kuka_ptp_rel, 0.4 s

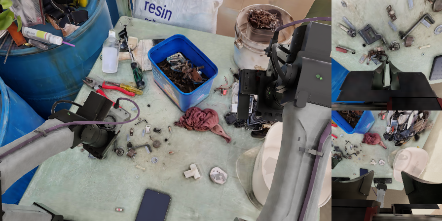R joints -11 86 110 -87 -5 -10, 278 -275 297, 46 0 -89, 1 -100 1, 87. L joints -20 83 48 -39 3 10, 239 137 38, 24 -15 -96, -51 -86 1, 9. Camera -25 -88 815, 49 5 -87, 11 -99 0

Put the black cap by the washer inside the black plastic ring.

L: PTP_REL {A1 0.95, A2 0.63, A3 -1.53, A4 1.87, A5 0.09, A6 0.83}
L: GRIP(2.6)
